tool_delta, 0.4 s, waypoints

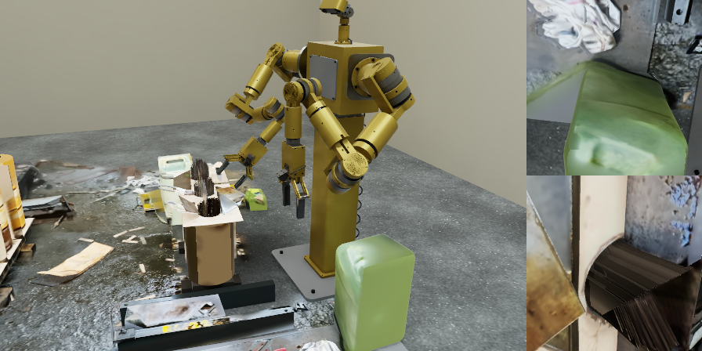R -162 705 1857, -67 73 -14, -70 -68 -19, 90. L 93 603 1313, 2 100 0, -35 1 94, 91. Camera 1161, 0 34 94, 100 0 0

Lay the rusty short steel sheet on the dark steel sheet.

R467461500558511478501 L500502501500500500500
